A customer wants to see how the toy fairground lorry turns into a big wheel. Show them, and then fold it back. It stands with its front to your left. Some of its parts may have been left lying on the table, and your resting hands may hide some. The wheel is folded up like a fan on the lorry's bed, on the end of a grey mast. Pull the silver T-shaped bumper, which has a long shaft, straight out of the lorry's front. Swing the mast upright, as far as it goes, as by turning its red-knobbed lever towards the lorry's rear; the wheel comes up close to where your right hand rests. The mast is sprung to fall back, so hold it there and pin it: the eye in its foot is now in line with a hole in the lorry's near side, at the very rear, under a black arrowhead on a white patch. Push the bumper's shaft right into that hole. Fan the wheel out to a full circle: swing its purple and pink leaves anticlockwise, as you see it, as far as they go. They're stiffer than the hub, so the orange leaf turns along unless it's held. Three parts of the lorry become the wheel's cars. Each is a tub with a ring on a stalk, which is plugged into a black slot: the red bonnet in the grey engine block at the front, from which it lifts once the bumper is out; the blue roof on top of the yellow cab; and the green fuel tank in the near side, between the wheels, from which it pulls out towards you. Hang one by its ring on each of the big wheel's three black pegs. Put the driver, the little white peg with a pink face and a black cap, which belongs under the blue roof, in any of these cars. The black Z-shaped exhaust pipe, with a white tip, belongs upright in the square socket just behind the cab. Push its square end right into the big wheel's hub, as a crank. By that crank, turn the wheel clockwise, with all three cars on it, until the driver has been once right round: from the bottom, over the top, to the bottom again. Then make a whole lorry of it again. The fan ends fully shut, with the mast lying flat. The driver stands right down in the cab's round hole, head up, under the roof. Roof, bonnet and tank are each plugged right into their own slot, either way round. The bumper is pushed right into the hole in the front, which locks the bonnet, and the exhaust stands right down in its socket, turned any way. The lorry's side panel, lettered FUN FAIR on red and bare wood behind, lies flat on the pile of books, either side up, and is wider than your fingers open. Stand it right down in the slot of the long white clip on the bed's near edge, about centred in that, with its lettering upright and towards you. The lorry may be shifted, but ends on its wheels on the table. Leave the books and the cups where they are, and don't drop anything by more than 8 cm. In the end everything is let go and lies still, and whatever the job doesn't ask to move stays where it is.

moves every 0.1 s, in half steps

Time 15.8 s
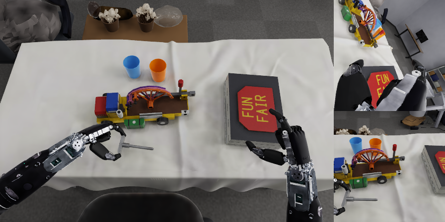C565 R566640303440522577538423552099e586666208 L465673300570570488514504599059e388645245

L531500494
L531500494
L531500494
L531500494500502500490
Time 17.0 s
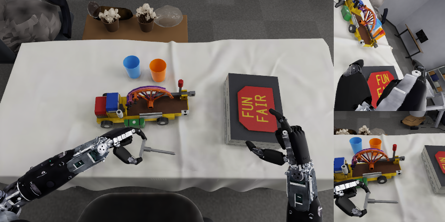C565 R566640303440522577538423552099e586666208 L482674297570570487516503599059e397652252

L529504494
L524504495500502500490
L524506497
L526508499
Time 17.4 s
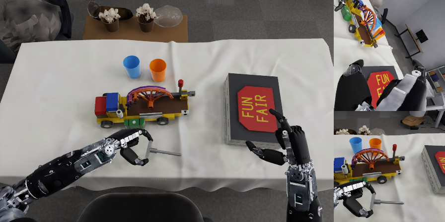C565 R566640303440522577538423552099e586666208 L487675297570570486517503599059e400654255

L530508496
L530508496502502502490
L530508496
L528508496
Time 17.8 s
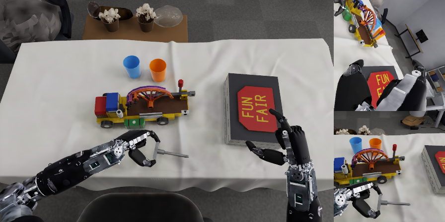C565 R566640303440522577538423552099e586666208 L493676296569571486517502598059e404656257

L528510496
L522508497
L520508497
L522512497502500502490
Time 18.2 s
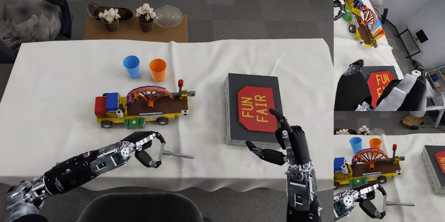C565 R566640303440522577538423552099e586666208 L497678296569571486517502598059e408658259

L522514497
L520512497
L516510498e512498511
L514508498502500502490e510498511
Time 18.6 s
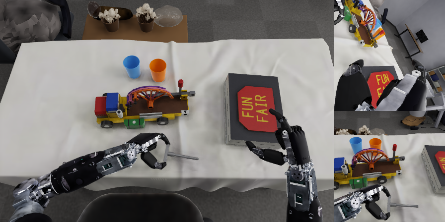C565 R566640303440522577538423552099e586666208 L501681295569571487517501598059e411659260

L512508500
L514508498
L512508498
L508508499
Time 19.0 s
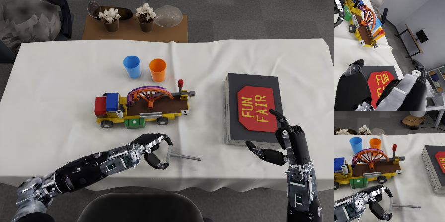C565 R566640303440522577538423552099e586666208 L503682295568572487517501599059e412660261

L504510499
L502510498
L502510498
L502510498
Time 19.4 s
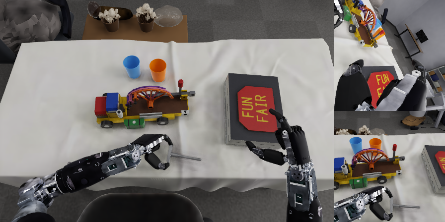C565 R566640303440522577538423552099e586666208 L503684296568572488517501599059e413661260

L502512498
L502512498
L502508498
L502508498
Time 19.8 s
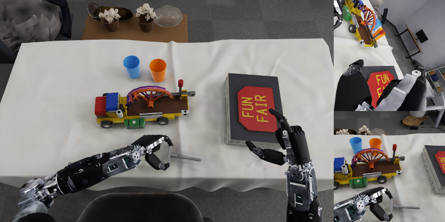C565 R566640303440522577538423552099e586666208 L503685295568572488517501599059e413661260

L502510498
L502510498
L502510498
L502508498
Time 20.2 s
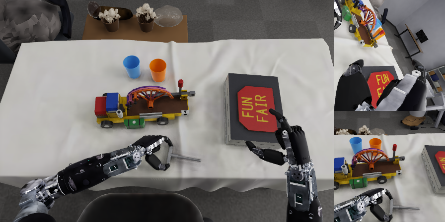C565 R566640303440522577538423552099e586666208 L503687295568572488517501599059e413662260

L502504498e499494506
Le499492506
hold
hold
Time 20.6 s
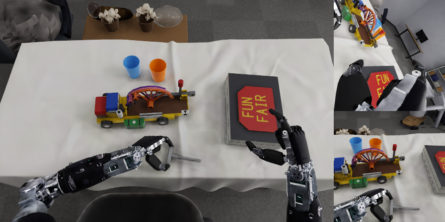C565 R566640303440522577538423552099e586666209 L503687295568572487517501599059e413661260

hold
R488498502502492500500 L500500500500500500522
R476496501504484501500 L500500500500500500522
R470494504504482501500 L500500500500500500517
